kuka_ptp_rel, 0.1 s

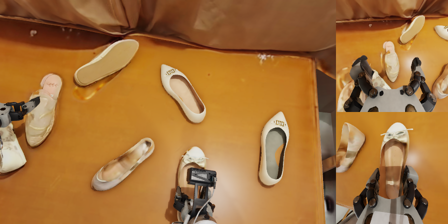R joints -67 -58 32 -112 -47 34 44, 356 0 44, 51 44 -74, 42 -88 -23, 66. L joints 120 -78 -130 -127 56 -3 -43, 314 520 180, 79 29 -53, 34 -94 0, 108. Camera 225 -7 911, 32 20 -92, 52 -85 0

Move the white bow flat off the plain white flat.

R: PTP_REL {A1 -0.18, A2 -0.08, A3 0.03, A4 0.52, A5 0.06, A6 -0.41, A7 -0.50}
R: GRIP(26.4)
L: GRIP(106.7)
